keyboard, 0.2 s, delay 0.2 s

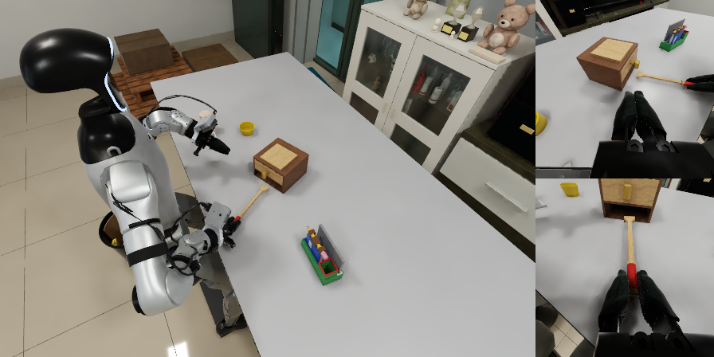R -94 700 464, 51 43 75, 84 -3 -55, 12. L -128 607 665, 87 42 -27, -30 0 -96, 0. Camera 719, 0 74 67, 100 0 0

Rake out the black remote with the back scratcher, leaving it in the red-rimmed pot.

R> a1 r1 x12
